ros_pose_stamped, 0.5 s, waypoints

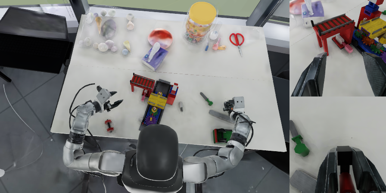R 359 -375 50, 78 14 -61, 17 -98 0, 17. L 296 178 159, 63 -68 -38, -73 -68 0, 45. Camera -41 37 993, 39 2 -92, 9 -100 2
right_pose: {position: {x: 0.3585, y: -0.3752, z: 0.0497}, orientation: {x: -0.893, y: -0.078, z: -0.442, w: 0.039}}
right_gripper: {position: 0.0167}
left_pose: {position: {x: 0.2961, y: 0.1776, z: 0.1585}, orientation: {x: 0.760, y: -0.332, z: 0.511, w: 0.224}}
left_gripper: {position: 0.0452}

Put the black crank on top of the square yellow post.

right_pose: {position: {x: 0.2791, y: -0.2215, z: 0.0896}, orientation: {x: -0.828, y: -0.355, z: -0.431, w: -0.044}}
right_gripper: {position: 0.0021}
left_pose: {position: {x: 0.2963, y: 0.1777, z: 0.1586}, orientation: {x: 0.760, y: -0.332, z: 0.512, w: 0.225}}
left_gripper: {position: 0.0461}
